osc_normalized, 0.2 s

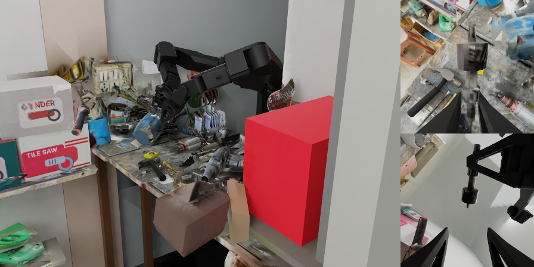R 542 -25 243, 81 57 -13, -26 54 80, 51. L 563 77 194, 37 -47 -80, -80 -60 -1, 21. Camera 1367 1558 740, -52 -78 -34, -83 55 0

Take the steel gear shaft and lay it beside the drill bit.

[0.003, -0.002, 0.029, -0.067, 0.086, 0.002, -0.02, 0.026, 0.105, -0.056, 0.078, 0.040, 0.072, 1.00]
